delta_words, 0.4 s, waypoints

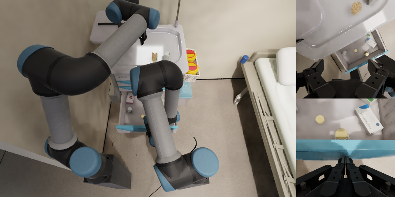R 25 1218 420, 0 87 50, 100 0 0, 1. L -87 659 779, 0 100 0, 86 0 -51, 85. Camera 938, -2 86 51, 100 2 0

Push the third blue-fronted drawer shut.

R right 1 away 31 tipaway 2 close 1 L right 0 open 1
